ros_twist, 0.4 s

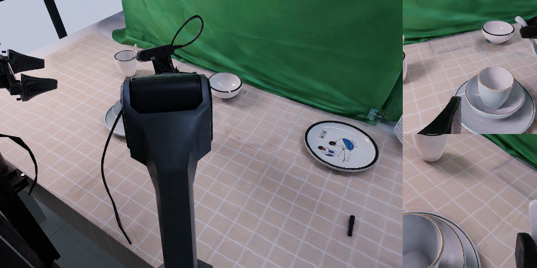R 403 57 155, 67 59 -46, 71 -69 16, 14. L 180 229 228, 89 -34 -30, -36 -93 0, 95. Camera -111 -401 604, 60 41 -69, 57 -82 0

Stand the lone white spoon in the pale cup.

right_twist: {linear: {x: -0.041, y: 0.097, z: 0.043}, angular: {x: 0.44, y: -0.20, z: 0.12}}
right_gripper: {position: 0.000}
left_twist: {linear: {x: 0.000, y: 0.000, z: 0.000}, angular: {x: 0.00, y: 0.00, z: 0.00}}
left_gripper: {position: 0.096}
